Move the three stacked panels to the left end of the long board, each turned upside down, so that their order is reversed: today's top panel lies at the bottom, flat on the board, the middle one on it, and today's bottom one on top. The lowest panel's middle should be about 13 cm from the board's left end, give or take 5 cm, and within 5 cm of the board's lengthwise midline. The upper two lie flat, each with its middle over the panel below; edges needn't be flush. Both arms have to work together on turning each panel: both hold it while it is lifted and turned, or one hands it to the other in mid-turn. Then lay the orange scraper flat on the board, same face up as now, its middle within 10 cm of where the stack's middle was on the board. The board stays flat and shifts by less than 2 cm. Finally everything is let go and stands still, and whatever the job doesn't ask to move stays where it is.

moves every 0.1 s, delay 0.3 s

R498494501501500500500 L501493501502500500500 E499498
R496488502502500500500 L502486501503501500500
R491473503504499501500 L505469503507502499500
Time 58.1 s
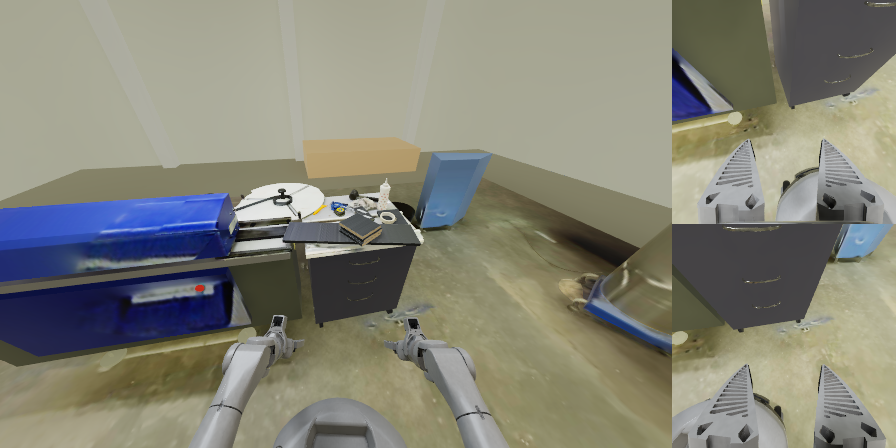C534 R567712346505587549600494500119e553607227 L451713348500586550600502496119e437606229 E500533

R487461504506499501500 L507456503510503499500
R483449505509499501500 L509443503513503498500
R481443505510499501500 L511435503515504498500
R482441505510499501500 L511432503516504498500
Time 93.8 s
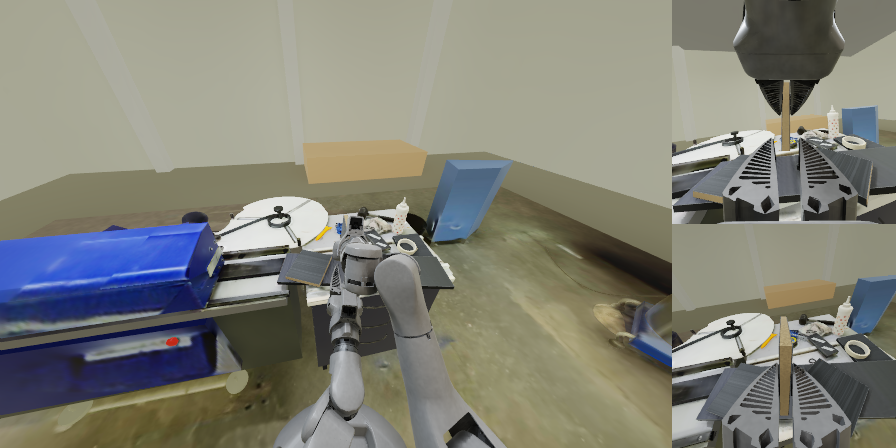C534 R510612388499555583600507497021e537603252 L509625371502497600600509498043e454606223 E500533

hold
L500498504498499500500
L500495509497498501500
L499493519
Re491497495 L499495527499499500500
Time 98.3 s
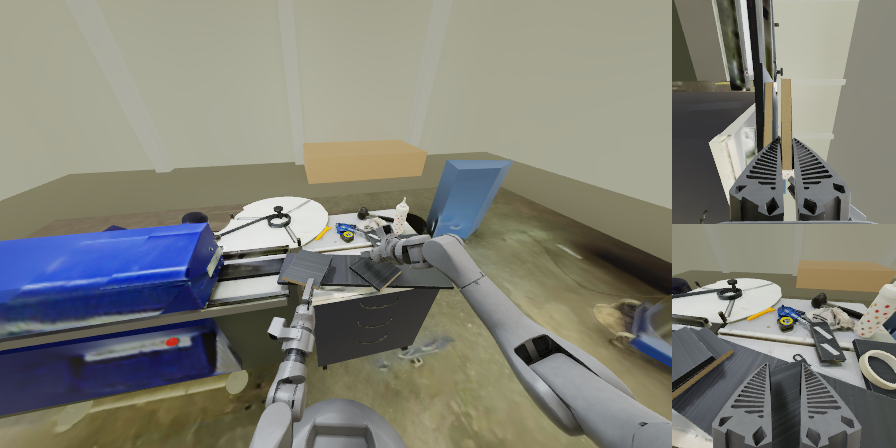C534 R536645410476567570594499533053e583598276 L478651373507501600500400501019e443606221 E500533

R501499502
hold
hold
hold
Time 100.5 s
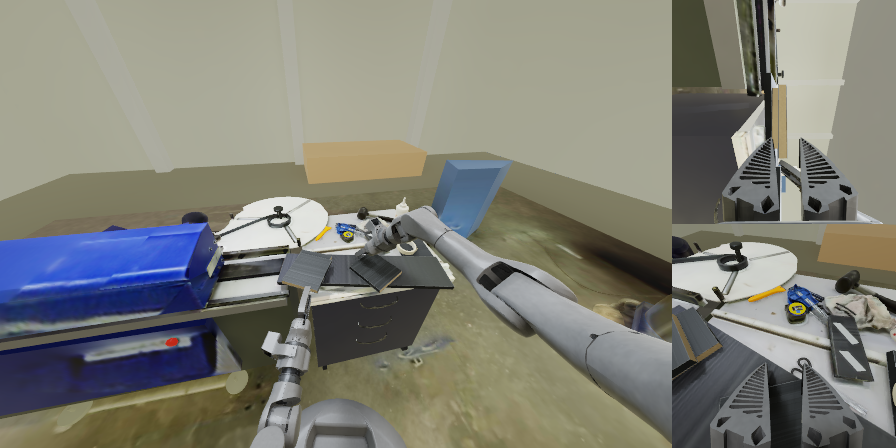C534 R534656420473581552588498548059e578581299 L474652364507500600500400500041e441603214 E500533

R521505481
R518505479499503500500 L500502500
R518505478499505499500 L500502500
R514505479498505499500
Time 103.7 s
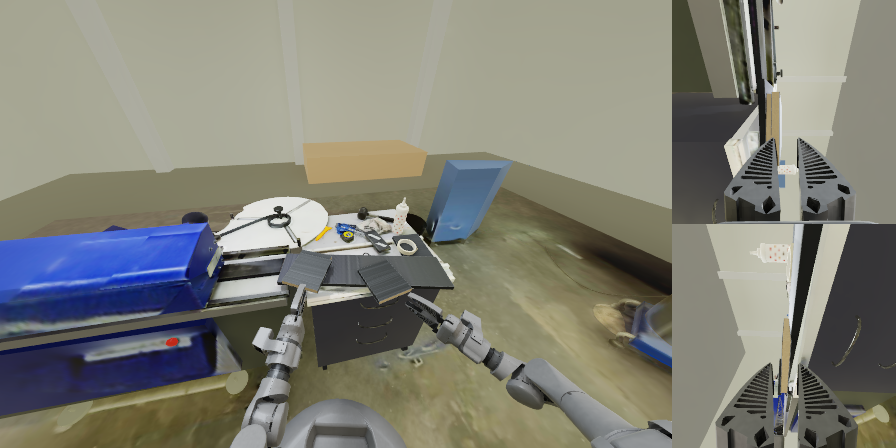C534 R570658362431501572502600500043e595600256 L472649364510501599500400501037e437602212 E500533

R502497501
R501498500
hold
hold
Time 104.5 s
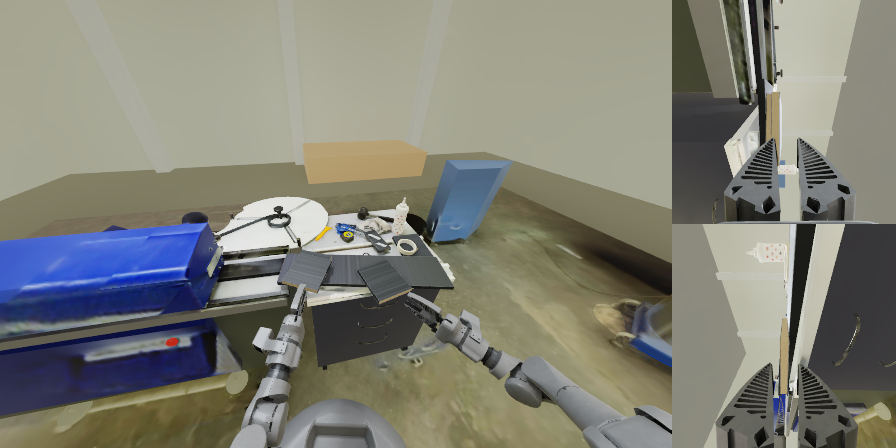C534 R570657362431501572502600501043e594600257 L472649364510501599500400501037e437602213 E500533

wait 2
R496500504499500500494 L501500505
R493500508499500500494 L502500511
R487499512500500501493 L502499517
R483498516 L502499521
R480499518 L501498523
R480500518 L500498523
R483499515 L500498520
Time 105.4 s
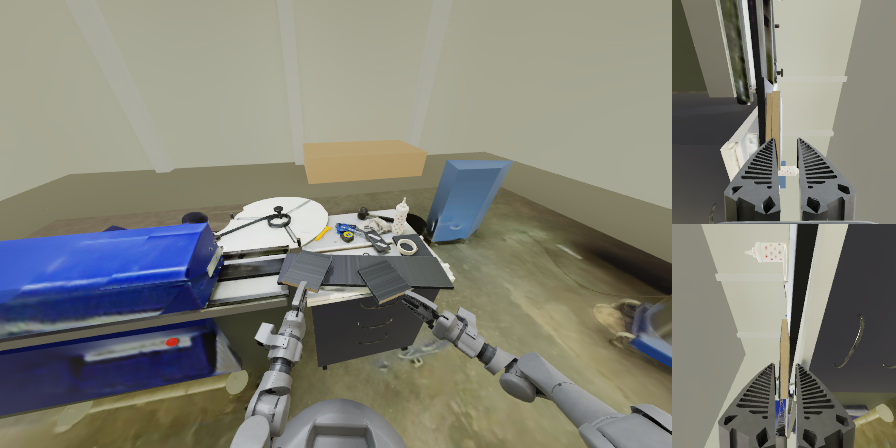C534 R566657367431501572501600500033e592600259 L473650371510502599500400502037e437604218 E500533

R486500512 L501498516
R491499507500500500467 L501495506
R495500503500500499468e500501498 L500493498
R498499500500500500480 L500489489
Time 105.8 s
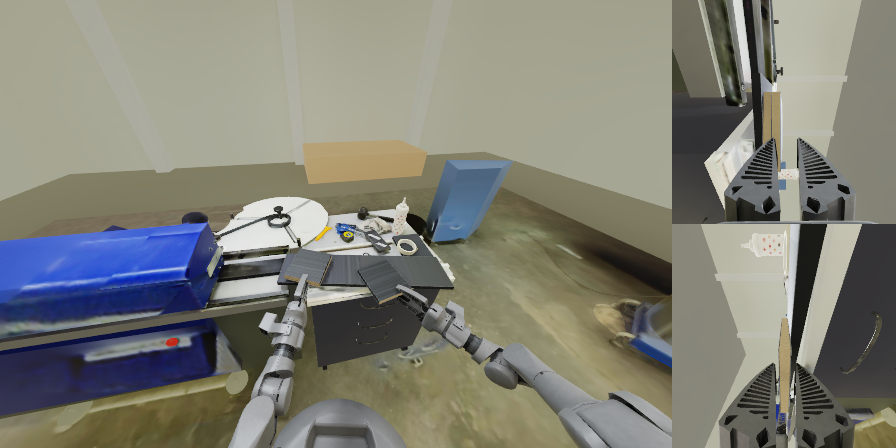C534 R562657372431500573501600500033e590601262 L473650377510502599500400502037e438605222 E500533

R498500498500499500480 L501487485501501501500
R497500499500499500480 L502487483501501503500
R498500499 L504487484501500505500
R498494499 L506489488501500510500
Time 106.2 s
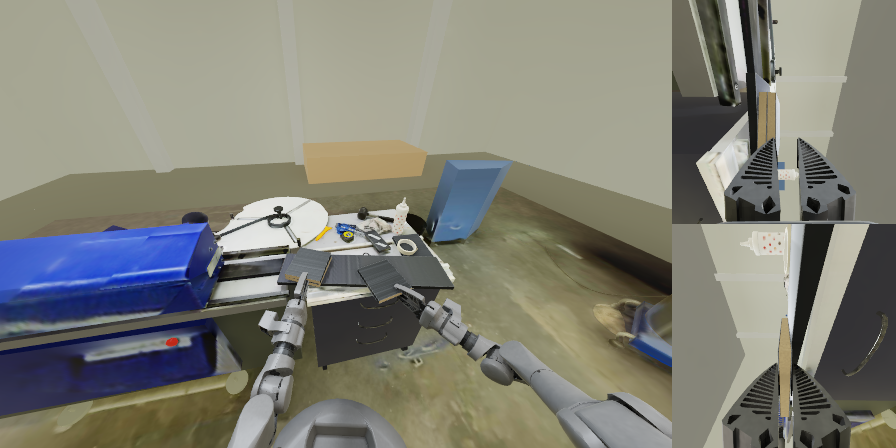C534 R561657373431501573502600500021e590601262 L473646374511501599501400501037e438604219 E500533

R498487499 L508491492501500513500
R500477499 L510490494502500518500
R499473498500500499490 L512489495503500522500
R492474498501501494490 L513488495503500525500
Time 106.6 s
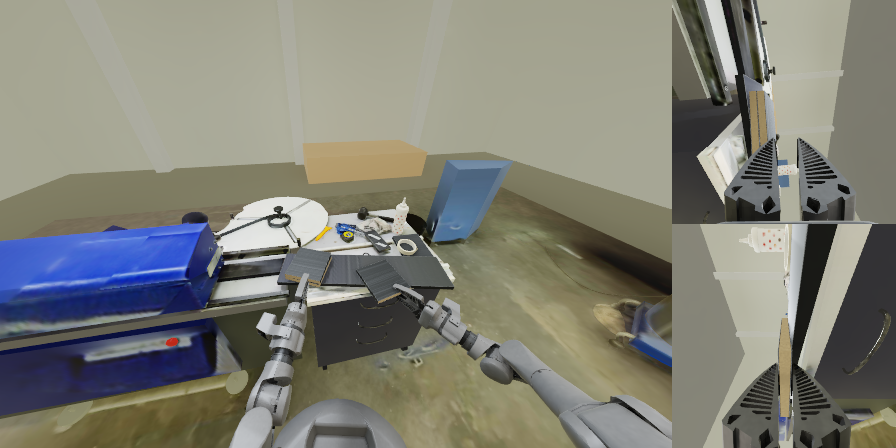C534 R560654374431501572502600500021e591601258 L475642370511501599513401499037e437603215 E500533

R486478499501501488490 L515486494503500526500
R476480500502502481490 L515485493504499527500e507499495
R470478503503502476490 L516485493504499528500e507499495
R462472505504503471490 L517487494503500527500
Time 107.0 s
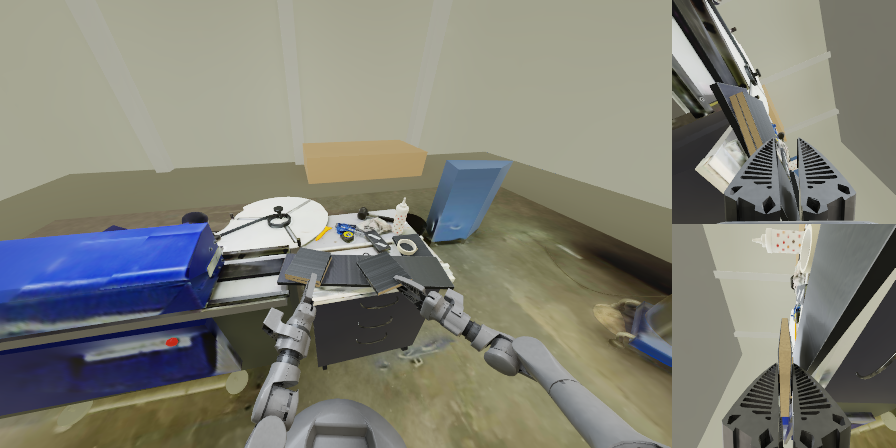C534 R558644375432507573511599500021e594602245 L481638368512501599546411495037e438603214 E500533

R459468509505504467490 L516486494503500527500
R458463511506504465490 L516485493504500527500
R456462511506504465490 L517485493504500527500
R456457514506504466490 L518486496503500526500
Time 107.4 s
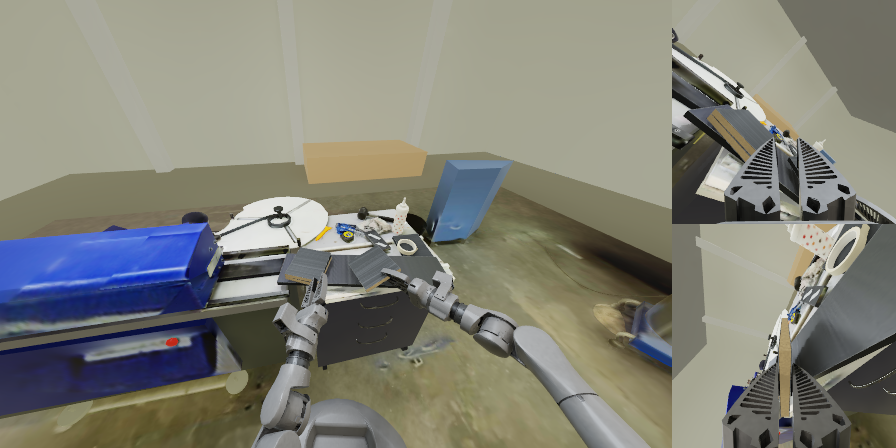C534 R544636378444533576551586501021e591603233 L488633366513500599577438490037e440603213 E500533

R458453518507504466490 L519489498502500524500
R461454519507503468490 L520493504502498522500
R464454519507503470490 L522495509502496520500
R471460518506503476490e375497517 L522496513502495517506
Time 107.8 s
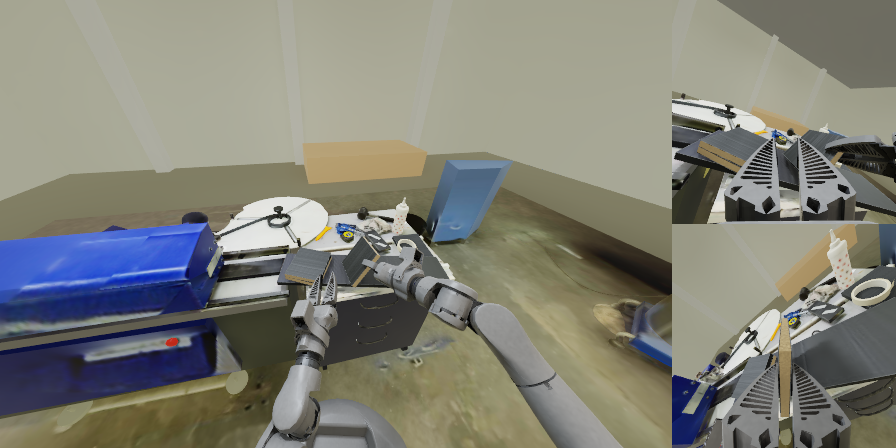C534 R526627381471554579587549499021e580606239 L495627364513499599595471488037e441603213 E500533

R466471508503502480490e385487506 L521497515502495515506
R469482502501501487490e426484503 L518498514502495512506
R479487502500500494490 L516498512502496510500
R493494502 L512498508501498507500
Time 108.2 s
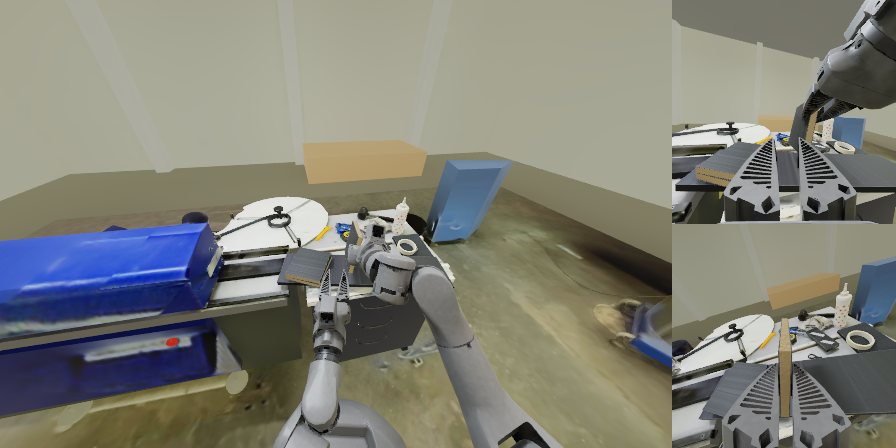C534 R514615387496555583599511497021e552606252 L505626368506498600600500494042e447605218 E500533

R497496501 L508498505500499504500
R500498501e491497495 L505498502
R500498501e491497495 L503498501
R498499499 L502498500
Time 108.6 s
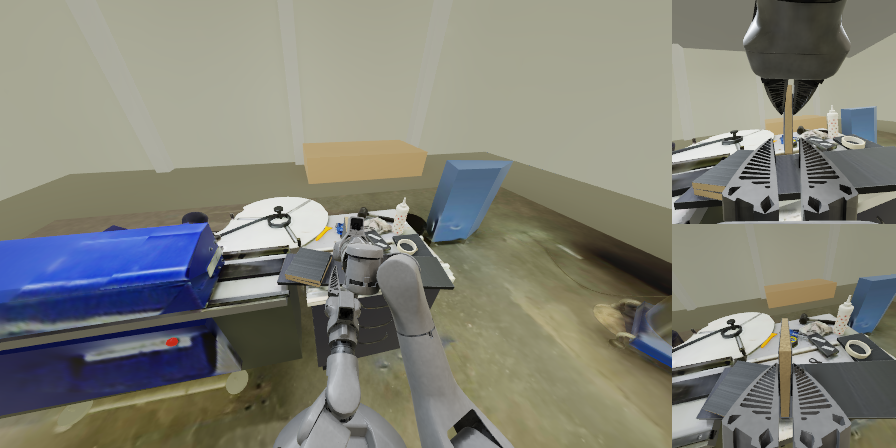C534 R511613388498555583600507497021e539603253 L508626370503497600600508498044e452606223 E500533

R502499501 L502498500
R503499501 L502498500
R501498501 L502498500
L502498500
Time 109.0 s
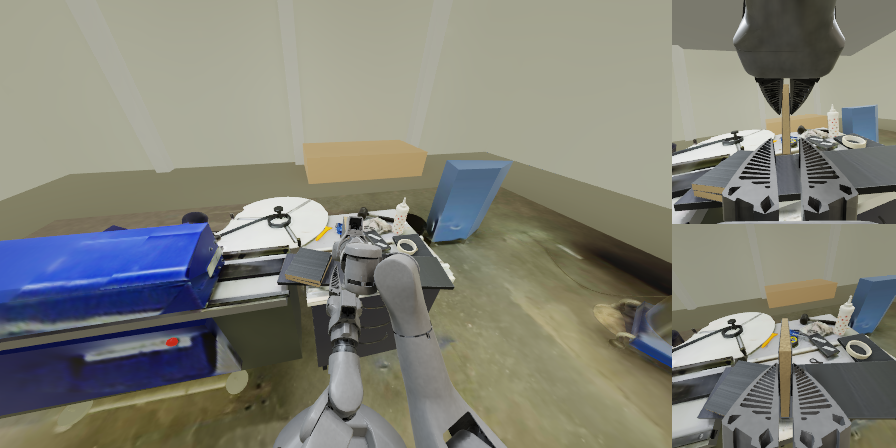C534 R510613388498555583600507497021e537603252 L508626371502498600600509498044e452607223 E500533

hold
hold
hold
hold
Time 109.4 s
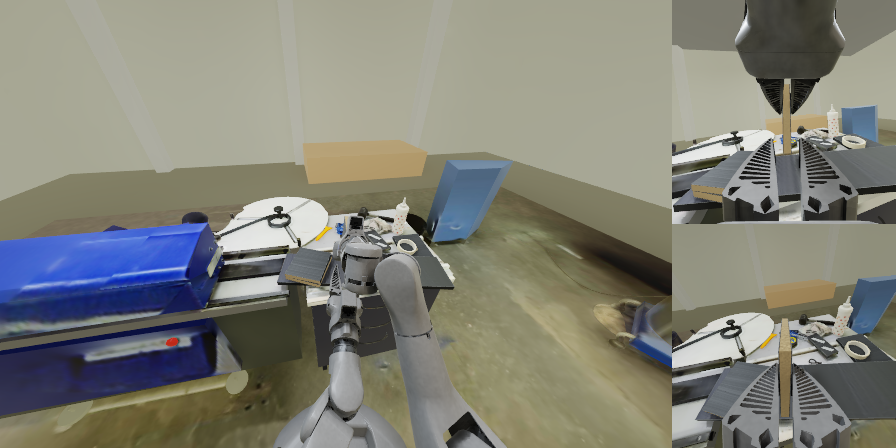C534 R511612388499555583600507497021e537603252 L509626371503498600600509498044e453607223 E500533

hold
L501500506499500500500
L501500512497499500500
L499500522498499500495
Re492497493 L498500530499499500495
Re490497492 L499501528499500500493
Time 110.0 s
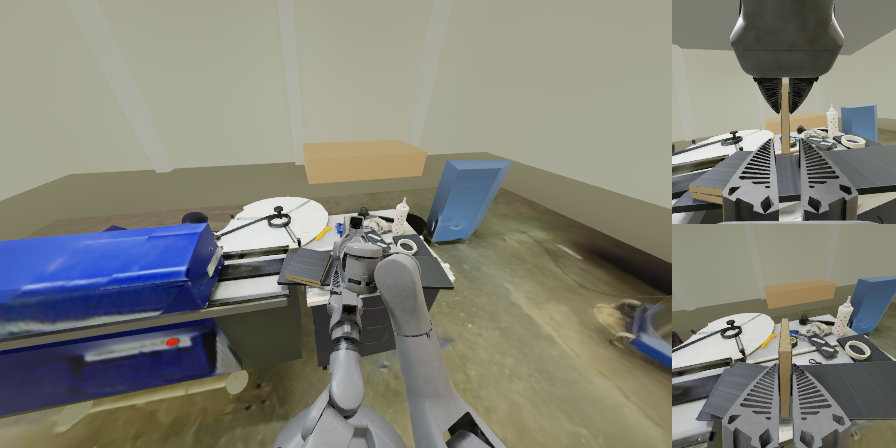C534 R511612388499555583600507497021e537602252 L510626373503499600600509497044e454607225 E500533

R497501498 L500500523e495504524
L499501512500500500463e492503517
L498500504501500500465
L499501500500500500480
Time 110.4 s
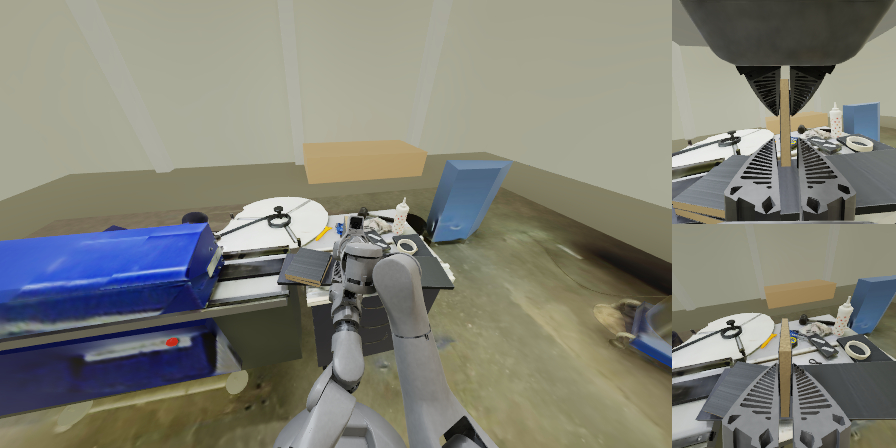C534 R510612388498555583600507497021e535602251 L510626383502501600600509498028e455608232 E500533

Re494498495 L499501500500500500481
Re494498495 L499501500500499500481
L499502500
R500499500500500500520
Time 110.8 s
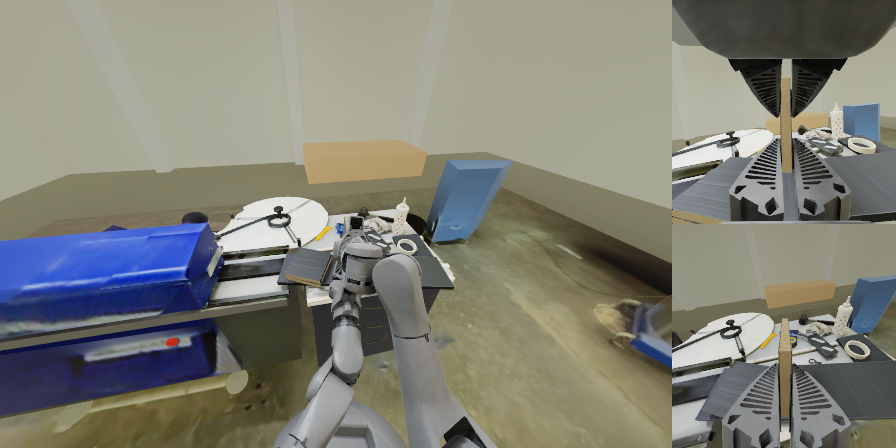C534 R511612388499555583600507497021e535602251 L510625384502500600600509498020e454608235 E500533

R500499500500500500520
R500499500501500500518 Le494501503
Le493501504
R501499497e494498494 L499498501
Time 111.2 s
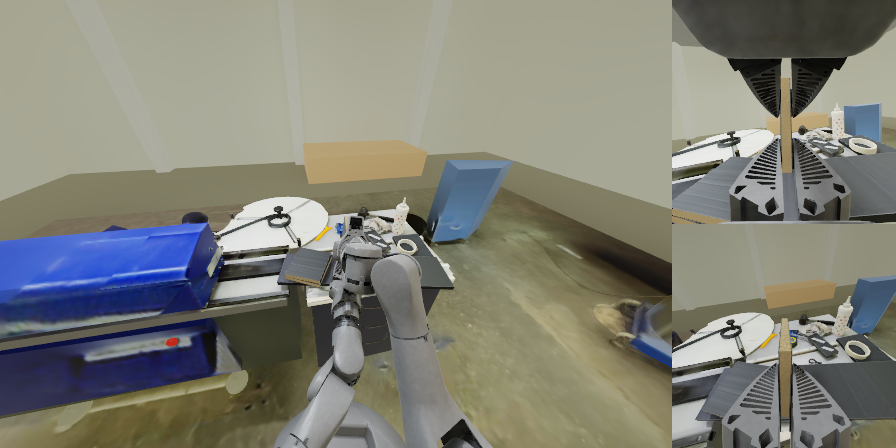C534 R511612388499555583600507497038e533601250 L510626384502500600600509498020e454608235 E500533

R500497493e492497492 L499497500
R497493484499499501508 L499498500
R499489478499500500508
R500487474500500500510 L498501499500501497490
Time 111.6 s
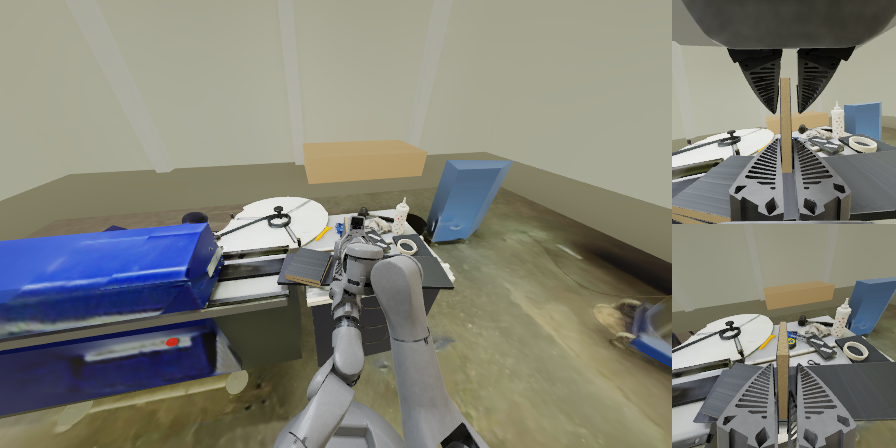C534 R511611386499555584600507497040e532601248 L510626384502500600600509498020e453609236 E500533

R501487472500500500507 L497501498500501494490
R507491476500500500507 L492501497500500487490
R510495481 L489503496500500481490
R523500488501499498500 L484504493500500474490
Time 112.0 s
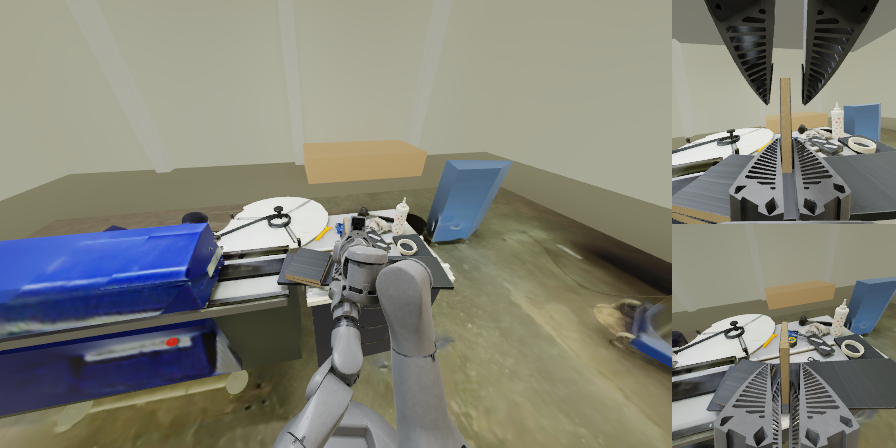C534 R511606378499555584600507497051e531601244 L509627384502501600600505498020e452609235 E500533

R532503491502498497500 L482507491500500469490
R541505490502498497500 L479508490500500466490
R545506489503497497500 L478508490500500465490
R548506488503497497500 L476510490500500464490
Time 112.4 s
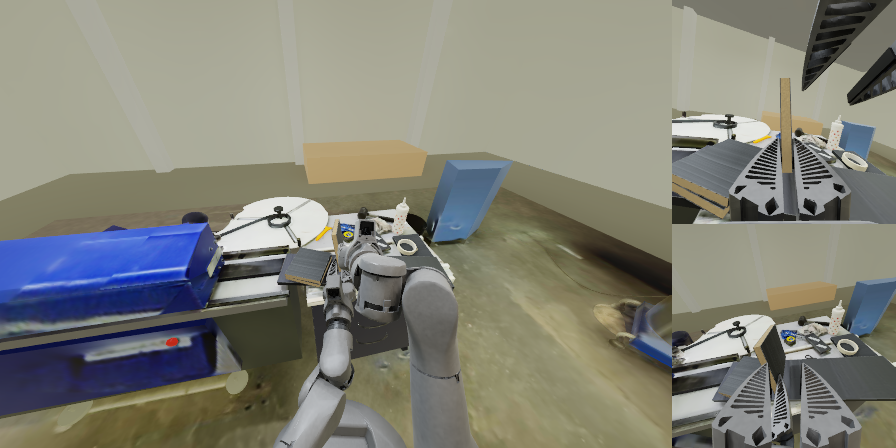C534 R517604372496553585600508500054e538604240 L503629382503502600595470498020e451608231 E500533

R546506487503497497500e549506476 L476510490501500464490
R545506486503496497500 L475512490501500465490
R546506486503496497500 L474514490500500465490
R544506486502496498500 L476517490500501467490
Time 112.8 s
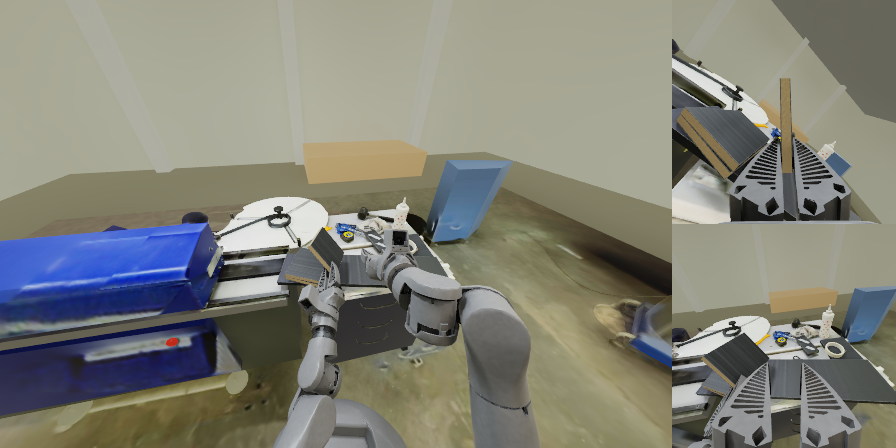C534 R535606367494550587600505504054e557608234 L493635379504502600567426499020e449607226 E500533

R542507485502496498500 L479517489500502468490
R541508485502496498500e561471452 L483515491500501474490
R540508485502496497500e553466451 L488512492500501479490
R532510487501496497500 L493509495500501486490
